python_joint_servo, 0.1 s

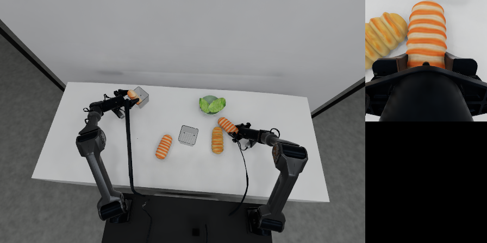R joints -12 137 -69 87 33 44, 450 -236 21, 40 50 -77, 77 -63 -1, 49. L joints 24 153 -112 -80 58 -64, 586 363 106, 65 -63 -42, -68 -73 5, 72. Camera 51 44 1047, 39 2 -92, 7 -100 1
right.servo_j([-0.203, 2.396, -1.200, 1.517, 0.567, 0.774])
right.gripper.move(0.049)
left.servo_j([0.424, 2.667, -1.954, -1.401, 1.019, -1.111])
left.gripper.move(0.072)

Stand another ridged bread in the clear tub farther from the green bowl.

right.servo_j([-0.201, 2.382, -1.200, 1.507, 0.565, 0.787])
right.gripper.move(0.039)
left.servo_j([0.441, 2.644, -1.938, -1.389, 1.020, -1.108])
